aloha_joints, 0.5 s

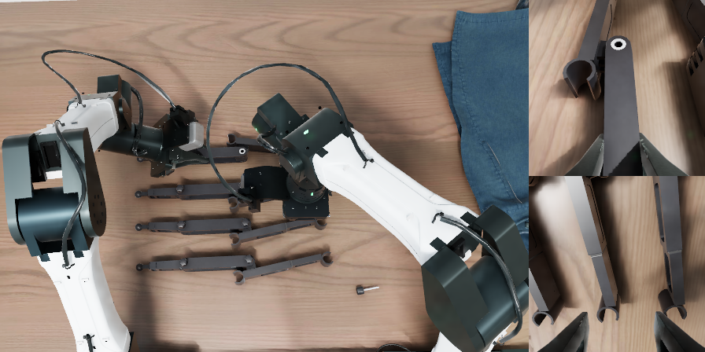R joints 38 108 83 -64 -4 -53, 272 -27 96, -3 6 -100, 100 0 -3, 39. L joints 4 131 82 -47 53 97, 392 148 25, 1 -81 -59, -100 -2 1, 19. Camera 30 19 907, 34 1 -94, -2 -100 -2
[0.061, 2.289, 1.437, -0.825, 0.932, 1.692, 0.21, 0.668, 1.876, 1.441, -1.121, -0.064, -0.920, 0.43]

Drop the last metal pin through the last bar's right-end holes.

[0.061, 2.289, 1.437, -0.825, 0.932, 1.692, 0.13, 0.824, 1.704, 1.154, -1.169, 0.120, -0.833, 0.42]
